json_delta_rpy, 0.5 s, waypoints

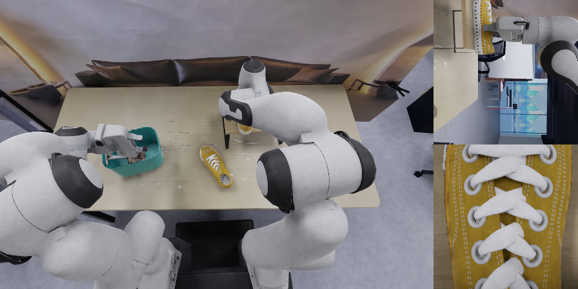R 541 -165 212, 0 0 -100, 2 -100 0, 78. L 373 240 297, -5 -100 -8, -1 -8 100, 76. Camera -14 -26 1065, 44 -1 -90, -4 -100 -1

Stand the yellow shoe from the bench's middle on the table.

{"right": {"position": {"x": -1.3, "y": 0.1, "z": 0.1}, "rotation": {"roll": 0.0, "pitch": 0.1, "yaw": 0.0}}, "left": {"position": {"x": 2.2, "y": -0.4, "z": 7.8}, "rotation": {"roll": -4.3, "pitch": 0.7, "yaw": 2.6}, "grip": 0.99}}
